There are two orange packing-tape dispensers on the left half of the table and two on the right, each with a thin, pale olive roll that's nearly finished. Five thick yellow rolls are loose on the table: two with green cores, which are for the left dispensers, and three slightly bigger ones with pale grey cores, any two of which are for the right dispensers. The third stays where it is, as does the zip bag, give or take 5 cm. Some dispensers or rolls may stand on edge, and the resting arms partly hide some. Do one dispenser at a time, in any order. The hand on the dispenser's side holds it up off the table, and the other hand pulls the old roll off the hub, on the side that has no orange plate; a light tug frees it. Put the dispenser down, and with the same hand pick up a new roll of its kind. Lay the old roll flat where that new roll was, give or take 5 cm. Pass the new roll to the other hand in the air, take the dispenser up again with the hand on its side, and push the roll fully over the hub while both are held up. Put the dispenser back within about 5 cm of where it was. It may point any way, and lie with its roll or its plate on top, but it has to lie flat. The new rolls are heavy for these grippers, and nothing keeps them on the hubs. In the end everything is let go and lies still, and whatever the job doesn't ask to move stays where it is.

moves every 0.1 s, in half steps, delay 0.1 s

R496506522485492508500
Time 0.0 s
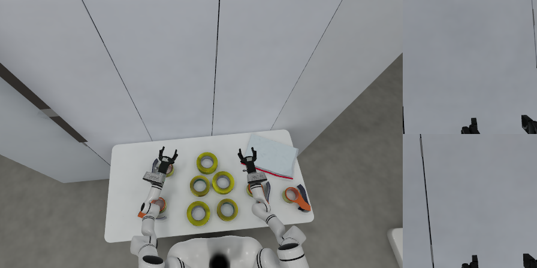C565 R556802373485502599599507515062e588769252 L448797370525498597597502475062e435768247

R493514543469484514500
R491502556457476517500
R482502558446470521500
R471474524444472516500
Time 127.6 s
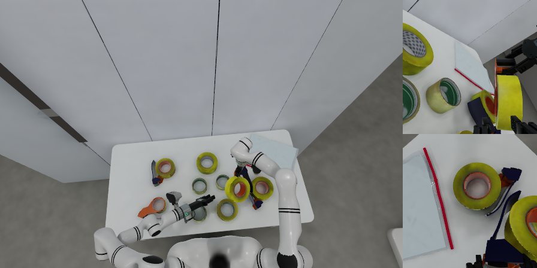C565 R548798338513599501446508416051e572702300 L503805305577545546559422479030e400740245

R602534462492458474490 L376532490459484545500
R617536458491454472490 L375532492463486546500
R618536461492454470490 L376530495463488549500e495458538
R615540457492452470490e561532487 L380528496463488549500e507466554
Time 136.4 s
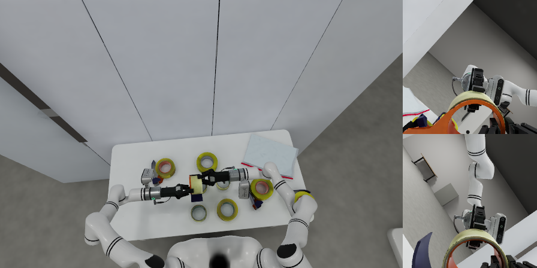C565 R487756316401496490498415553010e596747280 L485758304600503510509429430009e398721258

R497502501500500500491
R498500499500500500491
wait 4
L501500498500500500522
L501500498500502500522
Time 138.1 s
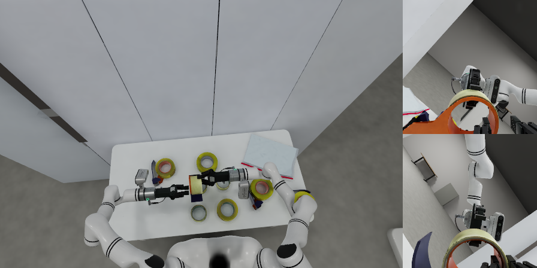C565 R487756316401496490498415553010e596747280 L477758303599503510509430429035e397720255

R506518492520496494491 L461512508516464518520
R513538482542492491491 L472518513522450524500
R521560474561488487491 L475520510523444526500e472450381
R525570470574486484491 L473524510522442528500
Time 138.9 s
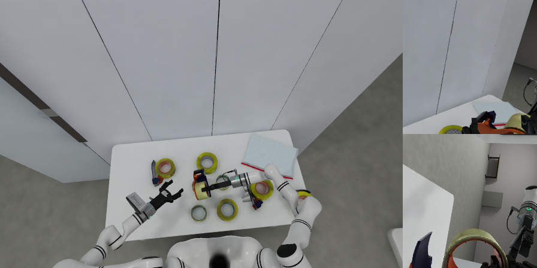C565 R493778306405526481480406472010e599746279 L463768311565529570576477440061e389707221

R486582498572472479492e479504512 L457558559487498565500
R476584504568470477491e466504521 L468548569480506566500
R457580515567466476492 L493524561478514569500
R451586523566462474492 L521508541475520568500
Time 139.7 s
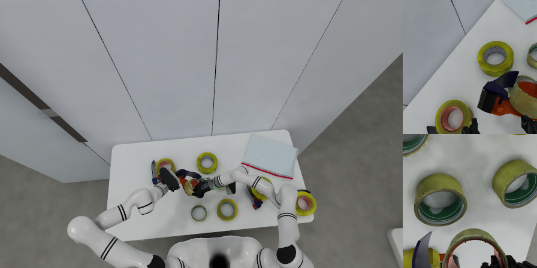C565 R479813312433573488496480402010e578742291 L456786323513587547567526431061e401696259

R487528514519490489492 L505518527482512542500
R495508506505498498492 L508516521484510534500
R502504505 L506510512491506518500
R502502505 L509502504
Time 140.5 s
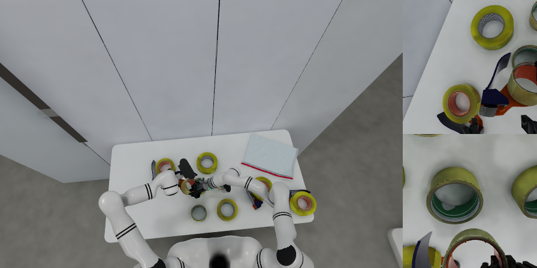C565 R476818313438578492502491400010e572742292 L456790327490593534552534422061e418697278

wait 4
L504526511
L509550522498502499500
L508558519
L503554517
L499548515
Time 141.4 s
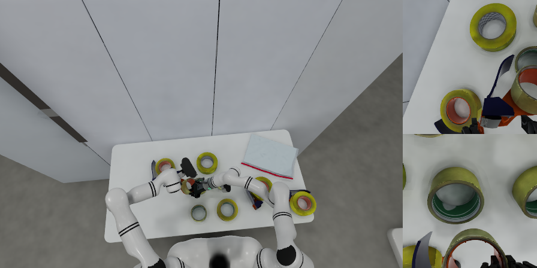C565 R476818314438578492502492400010e572742292 L458799331491594534551534421061e420703281

L497542512
L497524505
L498510499
L500502500501500498460
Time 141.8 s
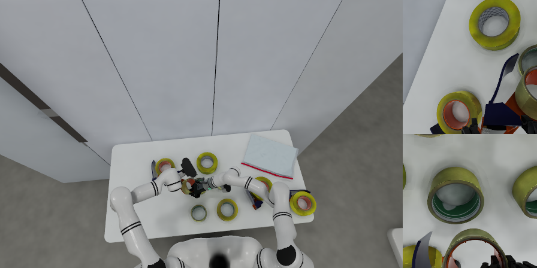C565 R476818314438578492502492400010e572742292 L457805333491594534551533421061e421707282

L500502500500500500460
L498500499500500500460
L498500499500500500460
L498500499500500500460
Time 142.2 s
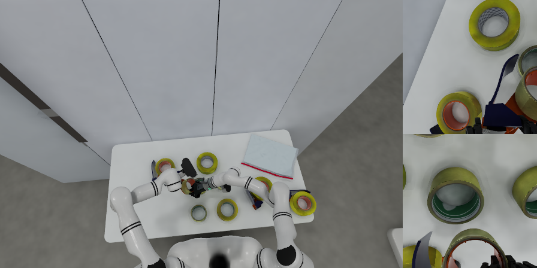C565 R476818314438578492502492400010e572742292 L458806333491594534551533421051e421707282

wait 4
R500500500500500500514
R500500500500500500507
hold
hold
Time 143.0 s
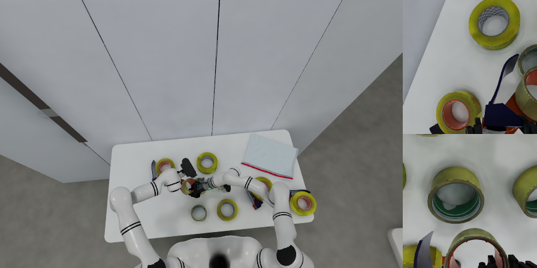C565 R476818314438578493502492400017e572741292 L457806333491594534551533421051e421707282

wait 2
R507490499
R516480499501502498500
R512488499
R504498497
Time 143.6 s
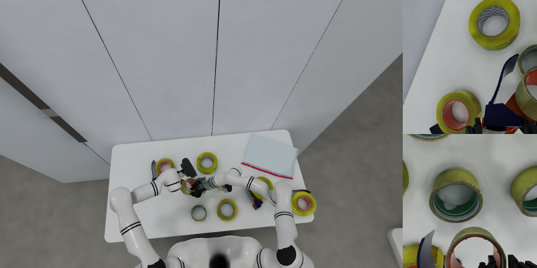C565 R477816314438578493501492400017e574740293 L457806333491594534551533421051e421707282

hold
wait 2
R499502497
R498504495
R500504496500500500484
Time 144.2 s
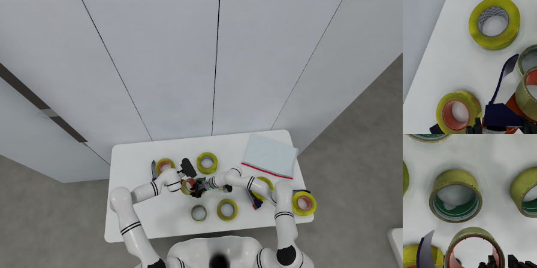C565 R477816314438578494501492400017e574740293 L457806333491594534551533421051e421707282

R499502497500500500484
R498500499500500500494
hold
hold
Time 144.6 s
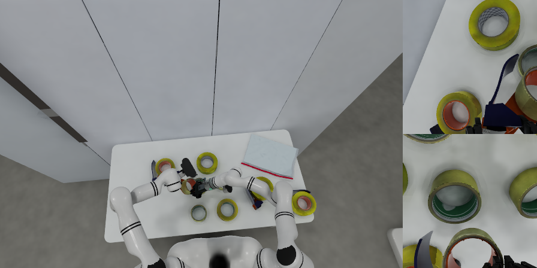C565 R477816313438579493501492400005e575740293 L457806333491594534551533421051e421707282

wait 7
R504494500
R511486501
R514478502
R515474501 L495502502
R524460500 L491502500
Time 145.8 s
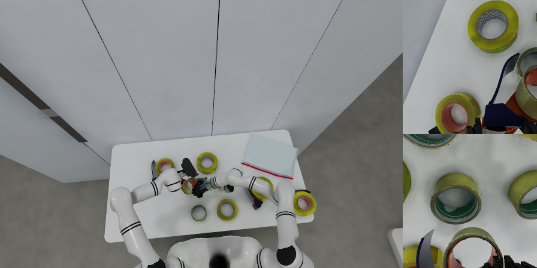C565 R480814313439579494500492400005e577738293 L458805333492594534551533421051e421707282

R537454502
R539456503 L504500500
R534460503 L504500500
R520478500
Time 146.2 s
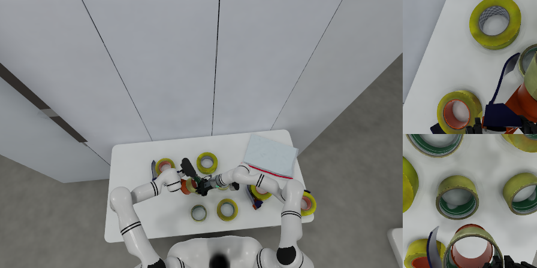C565 R486805314438578494500492400004e583734294 L457806333491594534551534421051e421707282

R507494499
R502500496
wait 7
R514496502488518497497 L480504482502496492490
R529492505477538493497 L461506461502492481490
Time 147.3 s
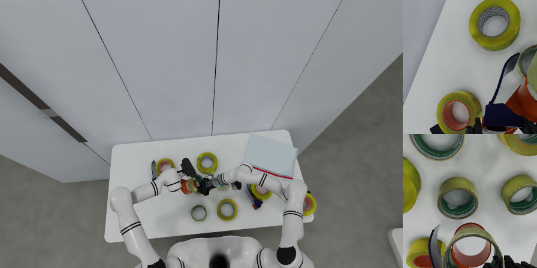C565 R488803314438579494497490401004e586732294 L458806332493594534552533421051e418707280

R546492511468554489497 L429516440504484473490
R555490510458566487497 L416522429508480469490
R560488513458570487497 L412544423507476466490
R558486512457572488497 L421560429507472461490
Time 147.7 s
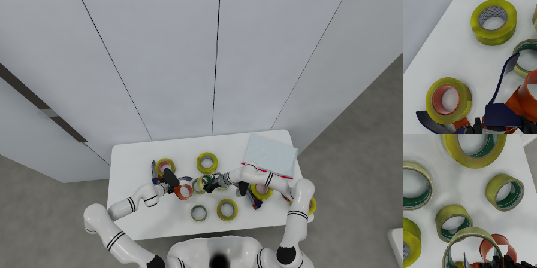C565 R497800316443582498453465419004e591728293 L446809321509592539565524428051e401708262

R557490509457572488497 L426574432507468461490
R558492508459572489497 L428582437509466462490e467556378
R559494506460572490497 L442580444507470466490e486552414
R559498506460574490497 L453574454505474471490
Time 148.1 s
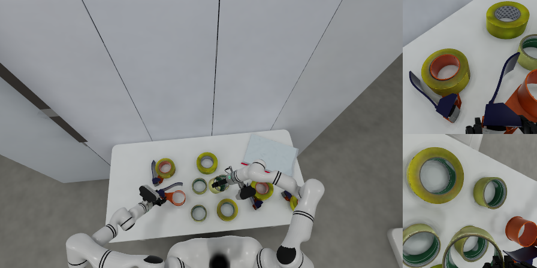C565 R509798318449586500418451471004e597722292 L434823309525583549583508444051e390716239

R558502503465576490497 L474558475503486484490
R559504501465576490497 L485548489503494495490
R556506498467576491497 L499540497
R555508497469578492497 L498542495
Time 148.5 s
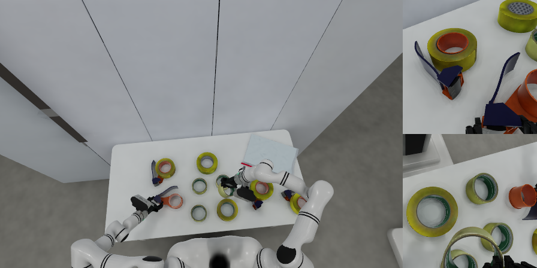C565 R521798319456590503417458537004e603717289 L429835305529579554588500452051e391723234

R551510491470578493497 L499524497
R549512490471578491497 L502506501
R546514486473578492497 L500502500500500500514
R547516485474578490497 L500502500500500500511
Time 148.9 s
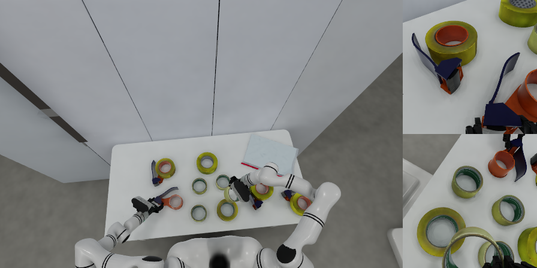C565 R532800317464593506455477586004e607713287 L429839304529579554588500453052e392727235

R545516479474578490497 L498502499500500500509
R543516478474578490497
R543518478476578491497
R545520479478580490497
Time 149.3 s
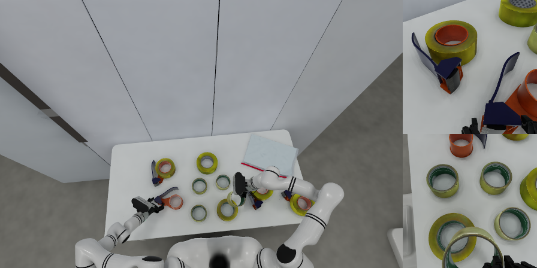C565 R541804313475597505515498599004e608710286 L429839304529579554588500453061e392727235

R549522477480580491497
R550522473480580491497
R551524471482582491497
R551526471485582490497
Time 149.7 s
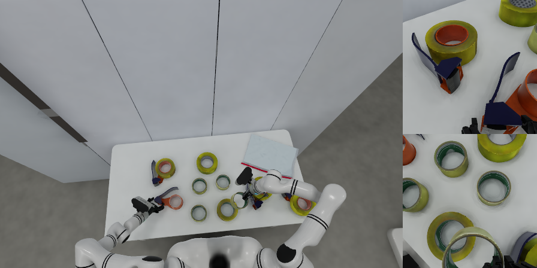C565 R551808308484599503571509570004e610709284 L429839304529579554588500453061e392727235

R555528468485582490497
R557526469485582489497
R557528469487582490497
R553528468489580490497
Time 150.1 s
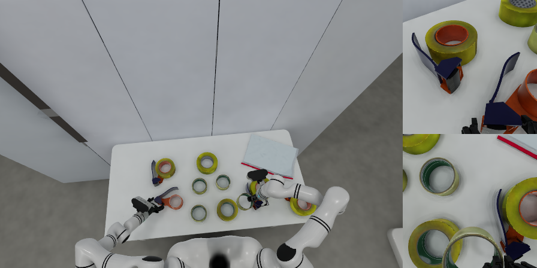C565 R562813302492600500599508511004e613710281 L429839304529579554588500453061e392727235

R544522472491562491497
R534516480492544494497
R515508492496522498497
R507502499
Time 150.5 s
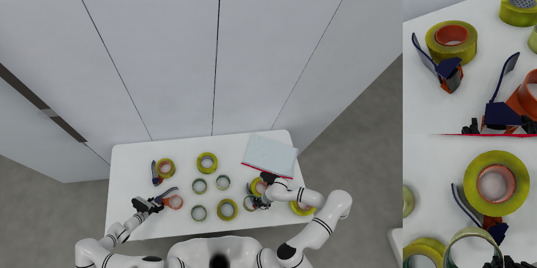C565 R570817297496600496595502469004e616712278 L429839304529579554588500453061e392727235

hold
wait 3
L491474482
L481448465
L496440452496504505489
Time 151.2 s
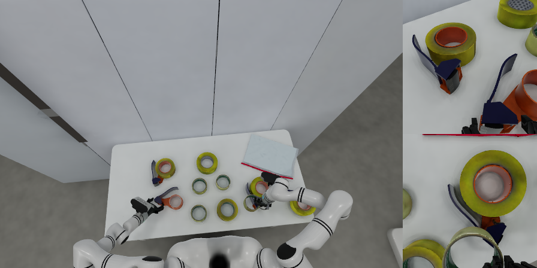C565 R570817297496600496595502468004e616712278 L428835302530578554588499452061e391724233

L519440447493510506489
L567450448488520507494e497466470
L596466452482528514500
L627484478481536513500
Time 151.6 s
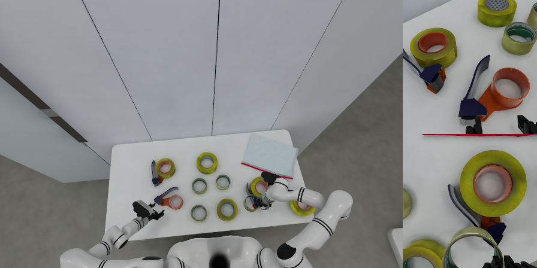C565 R570817297496600496595502468004e616712278 L436825292530584545582501443051e389715229

L636502502482544516500
L644498517489562515500
L646496514494574513500e559544647
L640498509498580513500e578538639
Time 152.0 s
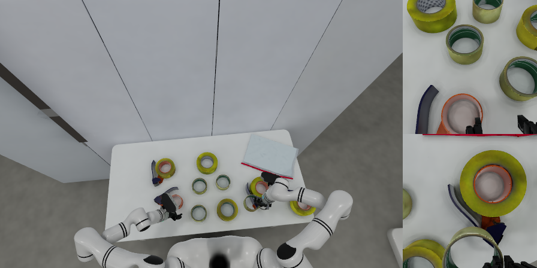C565 R570817297496600496595502468004e616712278 L462825291532592523555502417051e395723248

L644500500498584510500
L640502493499588511500
L638500494501588512500
L636500489499586511500
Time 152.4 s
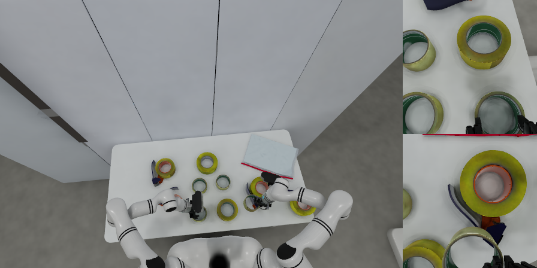C565 R570817297496600496595502468004e616712278 L489826291531595501495503400051e416728275

L634502488499584511500e675512565
L607502489498566510500
L585500485497548507500
L541502493500524504500
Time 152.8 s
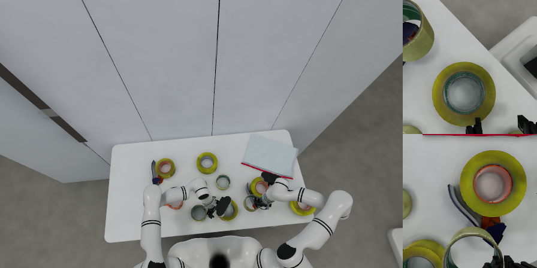C565 R570817297496600496595502468004e616712278 L513826289520597487443501418051e445729287

L516500494
hold
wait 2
L510524487
L523546475
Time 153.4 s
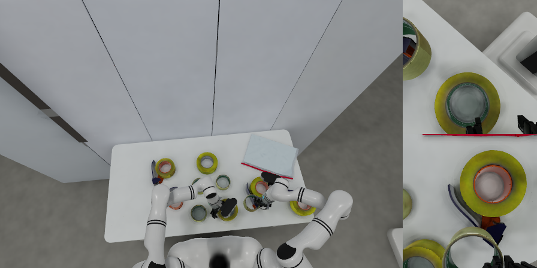C565 R570817297496600496595502468004e616712278 L517827288518597486438500422051e453730287

L524554474496500498500
L521552479
L513548486
L510542487
